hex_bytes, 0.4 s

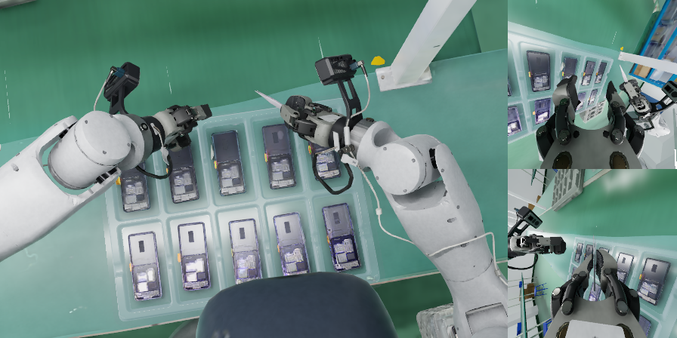R 53 1017 273, -73 50 47, 67 66 33, 4. L -100 1017 255, 50 78 38, 68 -63 39, 50. Camera 1205, 0 99 17, 100 0 0

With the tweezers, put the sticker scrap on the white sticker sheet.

800800800800800800F9D8A348C73F9369EBCB095D
